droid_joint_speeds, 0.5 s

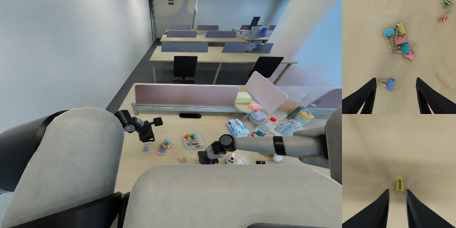R joints -36 54 -82 -105 -73 -24 -50, 296 -150 27, 0 -2 -100, 0 100 -2, 21. L joints -15 75 -37 -137 17 47 -36, 395 170 167, 13 -35 -93, -94 -34 0, 51. Torso joints 698. Base. Camera 63 60 689, 71 0 -71, 0 -100 0

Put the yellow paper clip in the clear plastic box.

[0.05, -0.05, 0.01, 0.08, -0.04, 0.00, 0.03, 0.75, 0.00, 0.00, 0.00, 0.00, 0.00, 0.00, 0.00, 0.44, 0.000, 0.000, 0.000, 0.000]
